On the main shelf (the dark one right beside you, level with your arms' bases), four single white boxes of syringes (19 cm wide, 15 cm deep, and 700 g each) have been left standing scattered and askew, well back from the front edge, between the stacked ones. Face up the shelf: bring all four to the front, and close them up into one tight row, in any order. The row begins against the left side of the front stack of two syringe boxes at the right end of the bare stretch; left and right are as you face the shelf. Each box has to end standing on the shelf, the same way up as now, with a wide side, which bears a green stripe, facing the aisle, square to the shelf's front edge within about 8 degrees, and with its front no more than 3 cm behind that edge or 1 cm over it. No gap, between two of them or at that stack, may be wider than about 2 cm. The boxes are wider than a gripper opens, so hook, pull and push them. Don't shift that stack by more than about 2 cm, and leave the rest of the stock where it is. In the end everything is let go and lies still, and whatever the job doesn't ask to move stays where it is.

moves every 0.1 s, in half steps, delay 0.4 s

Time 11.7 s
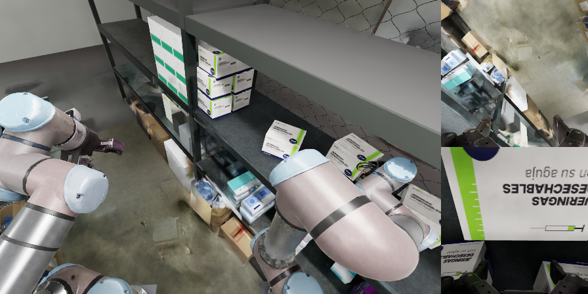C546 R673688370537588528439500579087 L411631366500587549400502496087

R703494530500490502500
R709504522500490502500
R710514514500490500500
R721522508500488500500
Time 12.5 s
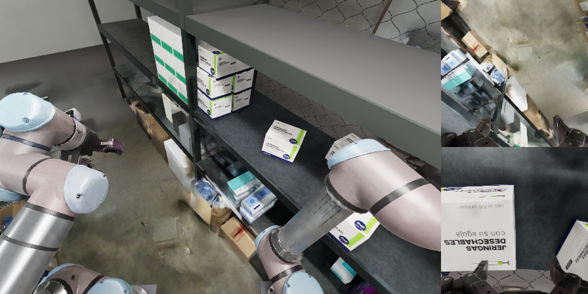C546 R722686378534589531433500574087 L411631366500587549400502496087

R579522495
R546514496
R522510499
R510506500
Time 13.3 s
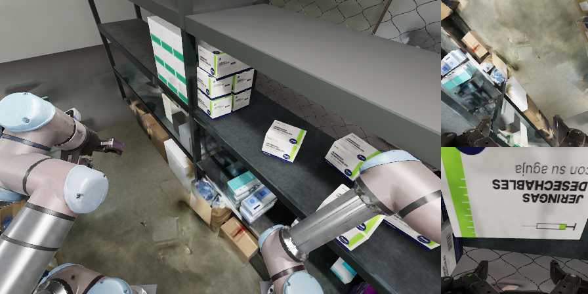C546 R751690377533588533429500571087 L411631366500587549400502496087

hold
hold
hold
hold
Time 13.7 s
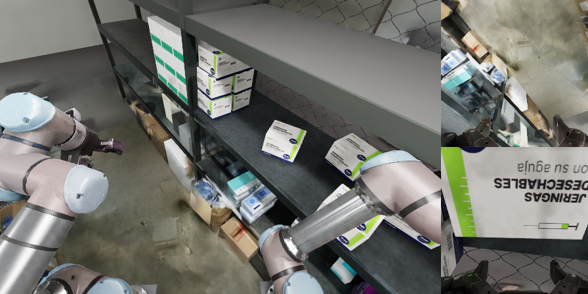C546 R751691377533588533429500571087 L411631366500587549400502496087

R502524500
R503568497500502500500
R505592495500504500500
R503584495
R501560496
R499536496
R500520498
R500510498
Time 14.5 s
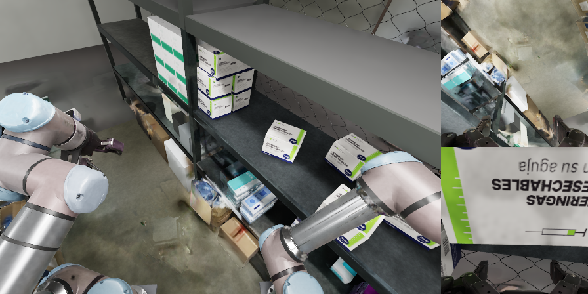C546 R752698377533588533430500571087 L411631366500587549400502496087

R500506498
R500504498
hold
hold
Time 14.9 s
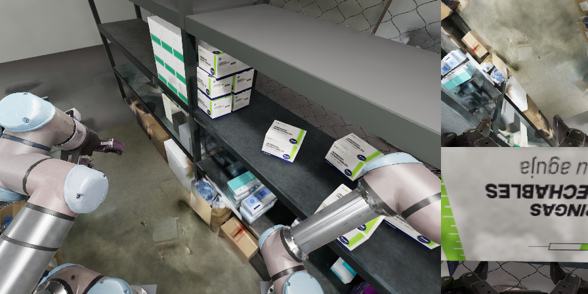C546 R752702376534588533430500572087 L411631366500587549400502496087

hold
hold
hold
R492498491
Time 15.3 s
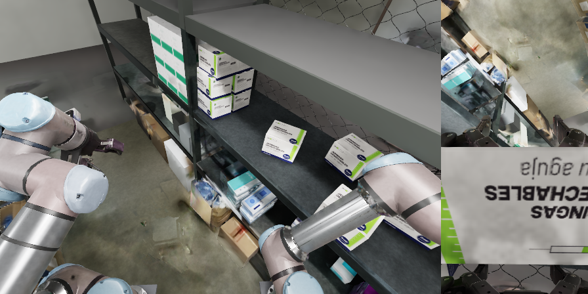C546 R751703376533589532430500572087 L411631366500587549400502496087

R484496483502502500500
R481496480
R480492474502506500500
R479494468502508500500
R477496462500510500500
R477496458500512500500
R473496459500510500500
R469496462500508500500
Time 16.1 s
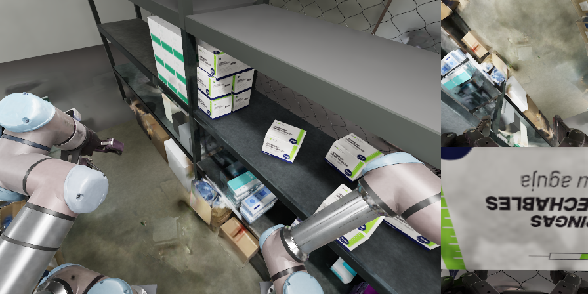C546 R749703373534588532432499573087 L411631366500587549400502496087

R468498464
R466498466
R464498467
R462498467
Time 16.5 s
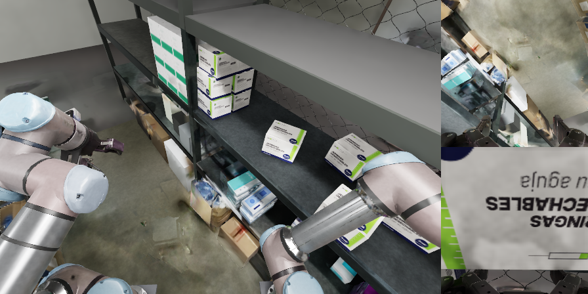C546 R746703368535588531435499576087 L411631366500587549400502496087

R462496467
R460496468
R460496468
R460498468
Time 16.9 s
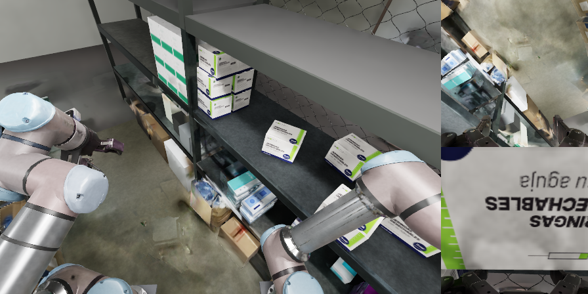C546 R742703364536588530436499577087 L411631366500587549400502496087

R460498468
R461498470
R462498467
R462498467
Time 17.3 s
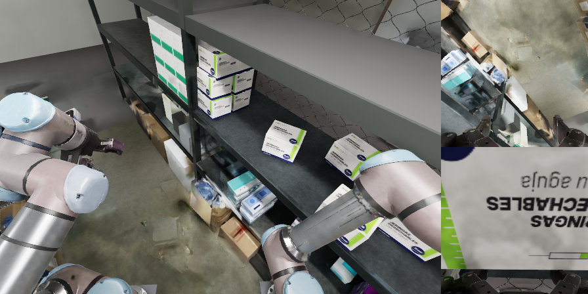C546 R738703360536588530436499577087 L411631366500587549400502496087

R464498467500502500500
R464498467
R466498464500504500500
R468496464500506500500
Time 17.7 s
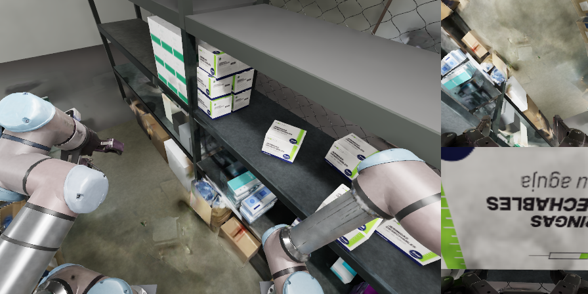C546 R733703356536588530436499577087 L411631366500587549400502496087

R467496462500508500500
R469496462500508500500
R468498464500508500500
R464498465
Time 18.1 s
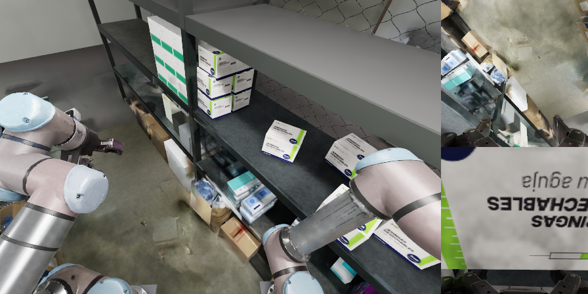C546 R729703353536588530437499577087 L411631366500587549400502496087

R462498467
R460498468
R461498470
R461498470
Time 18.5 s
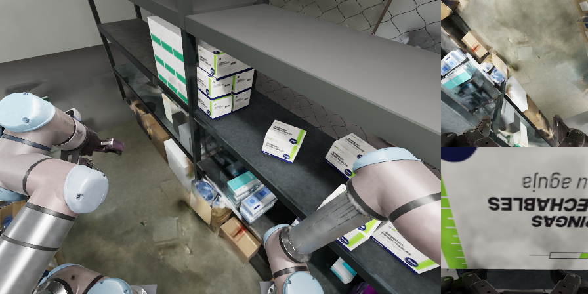C546 R725702348537588529439499580087 L411631366500587549400502496087

R459498470
R459498470
R459498470
R459498470
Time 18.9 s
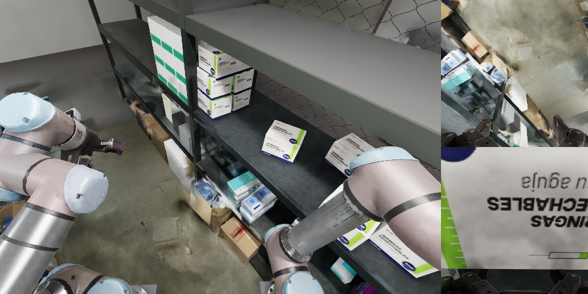C546 R720702344537588528440499580087 L411631366500587549400502496087

R459498470
R461500472
R461498472
R461500472
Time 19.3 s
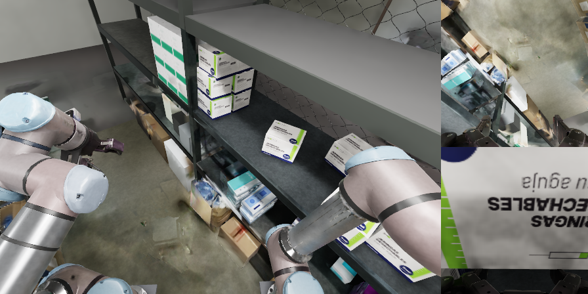C546 R716702341537588528440499580087 L411631366500587549400502496087

R459498470
R459498470
R459498470
R459498470
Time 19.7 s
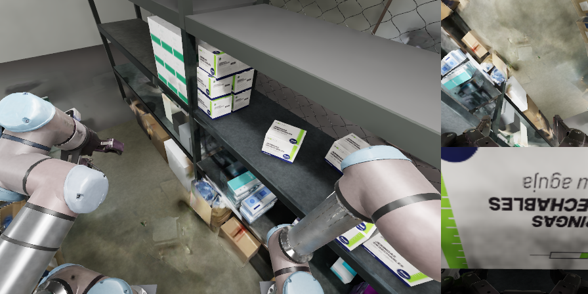C546 R711702337537588528440499580087 L411631366500587549400502496087

R459500470
R459500470
R459500472
R459500472
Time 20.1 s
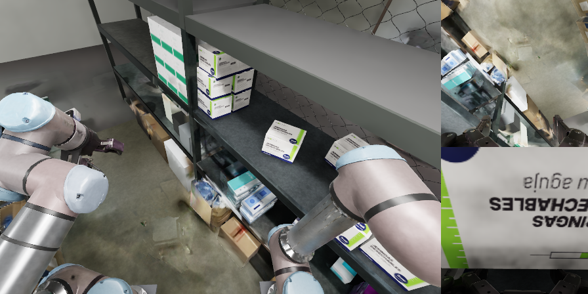C546 R706702334537588528440499580088 L411631366500587549400502496087

R459500472
R461500472
R469498478
R481454486
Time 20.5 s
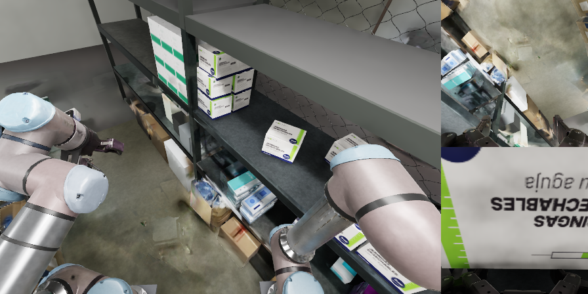C546 R701702330537588528440499580087 L411631366500587549400502496087

R490408494
R496412499
R502424500
R500452500
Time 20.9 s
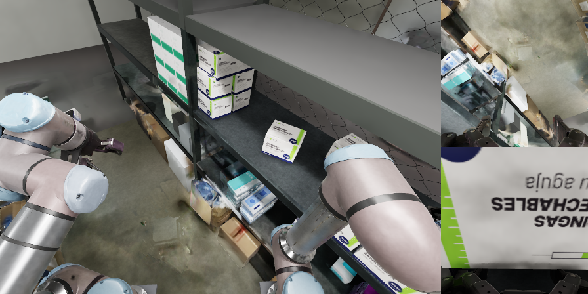C546 R697701327537589528440499580087 L411631366500587549400502496087

R502472500
R502484502
R502490502
R502494502
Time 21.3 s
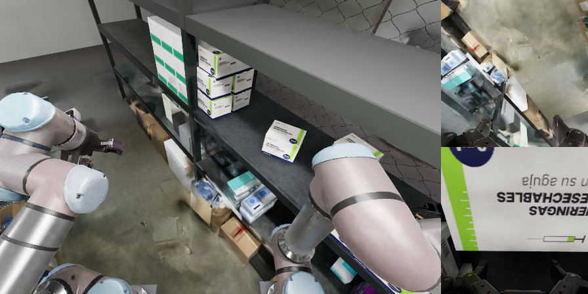C546 R697693327537589528440499580087 L411631366500587549400502496087

hold
hold
hold
hold
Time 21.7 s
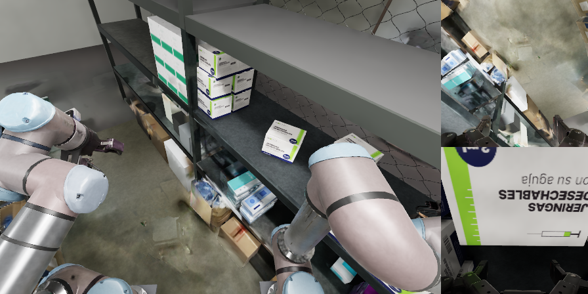C546 R697691326537588528440499580087 L411631366500587549400502496087

hold
R503500503
R516496515
R536488533
R562480558498502502500
R587474588497504505500
R606468620497506505500
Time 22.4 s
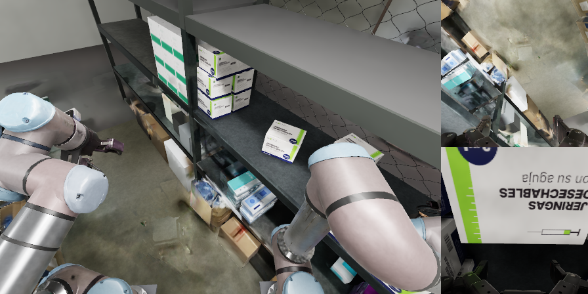C546 R697691327537588529440499580087 L411631366500587549400502496087

R621468654495506507500
R627468691495508505500
R627474726497508505500
R595482684497506503500
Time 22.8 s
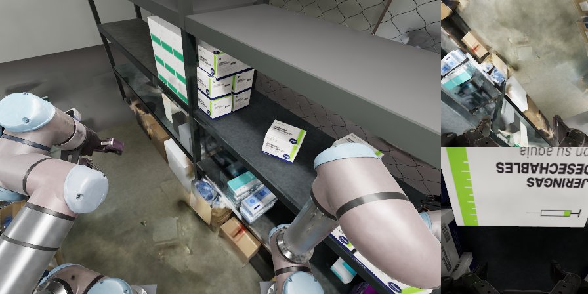C546 R707687337537589527441499581087 L411631366500587549400502496087

R586488709498506502500
R573496734498508500500
R563502773498508500500
R544504724498508500500
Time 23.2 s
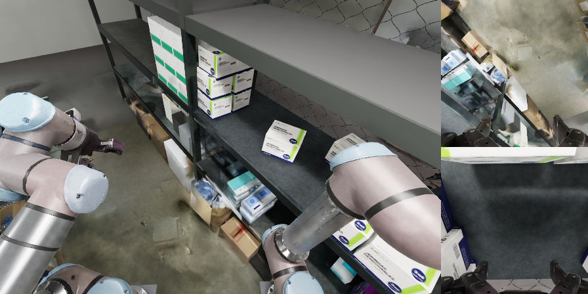C546 R722684360536590525443500582087 L411631366500587549400502496087

R526512744500508500500
R506518756500508498500
R499516705500506498500
R483522723502506498500
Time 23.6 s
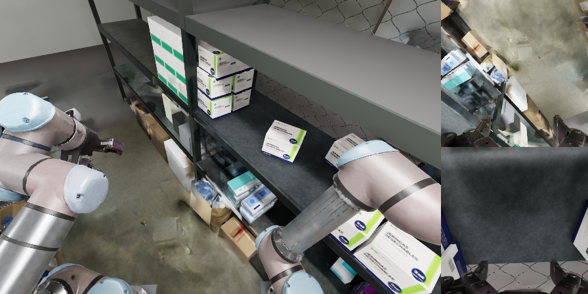C546 R730683385536590524445500584087 L411631366500587549400502496087

R466528728502506498500
R450532740502506498500
R437536737503508495500
R432534713503506495500
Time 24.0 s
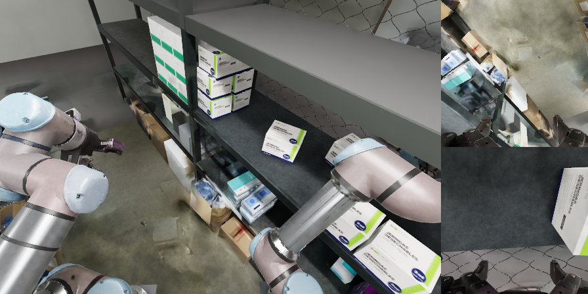C546 R731684412538590523448500585087 L411631366500587549400502496087

R436532676503506497500
R448526628
R464518581
R477512546
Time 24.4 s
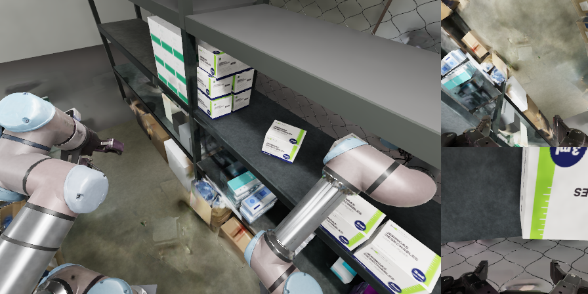C546 R725688440540589523450500587087 L411631366500587549400502496087

R489508523
R494506511
R497506505
R498504502
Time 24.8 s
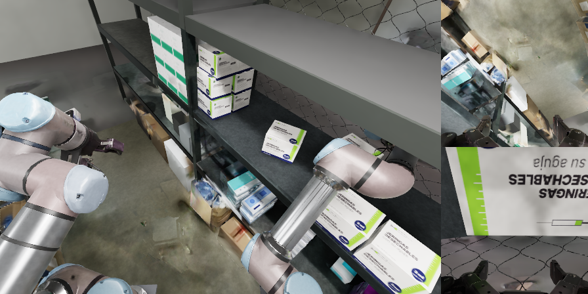C546 R719690455541588523451499587087 L411631366500587549400502496087

R500504500
hold
hold
hold
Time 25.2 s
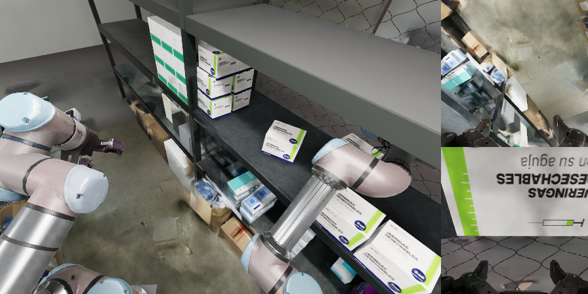C546 R719691457541588523451499587087 L411631366500587549400502496087

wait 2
R498522498
R492564500
R487586499
R487578499
R490556500
R494534499
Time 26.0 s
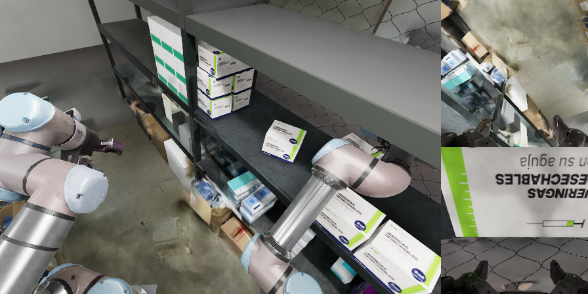C546 R718693457541588523452500587087 L411631366500587549400502496087

R496518501
R496510501
R498506500
R498504500
